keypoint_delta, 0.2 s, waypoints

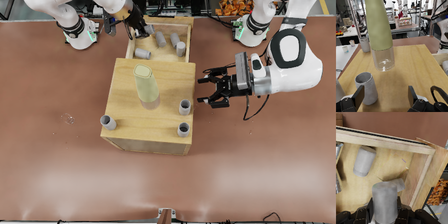R -110 699 626, 33 91 25, -14 -22 97, 40. L 95 643 309, -93 36 4, 8 11 99, 76. Camera 1046, -2 94 34, 100 2 0

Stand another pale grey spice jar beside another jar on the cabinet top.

R478490464525477541535495464 L495483522525530518505527512
